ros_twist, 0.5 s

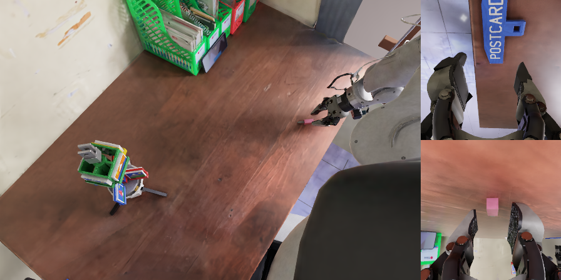R 26 -531 25, 45 21 -87, -43 90 0, 37. L 512 238 66, 1 0 -100, -21 -98 -1, 52. Camera 229 -14 903, 12 -34 -93, -94 -34 0

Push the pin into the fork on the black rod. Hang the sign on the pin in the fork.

right_twist: {linear: {x: 0.009, y: 0.003, z: -0.014}, angular: {x: 0.00, y: 0.00, z: 0.00}}
right_gripper: {position: 0.036}
left_twist: {linear: {x: 0.002, y: -0.001, z: -0.057}, angular: {x: 0.00, y: 0.00, z: 0.00}}
left_gripper: {position: 0.052}
